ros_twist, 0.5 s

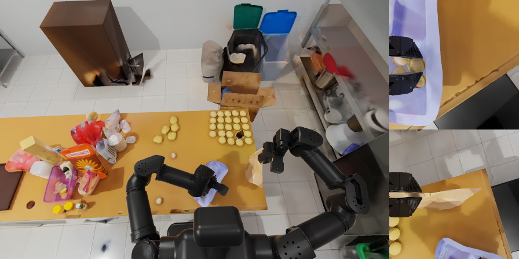R 393 -312 240, 0 0 -100, 27 96 0, 9. L 290 -4 32, 0 1 -100, -82 57 1, 26. Camera 53 54 1228, 49 0 -87, -4 -100 -2

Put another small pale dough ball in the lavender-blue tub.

right_twist: {linear: {x: 0.000, y: 0.000, z: 0.000}, angular: {x: 0.00, y: 0.00, z: 0.00}}
right_gripper: {position: 0.000}
left_twist: {linear: {x: -0.002, y: 0.002, z: 0.001}, angular: {x: 0.00, y: 0.00, z: 0.00}}
left_gripper: {position: 0.037}
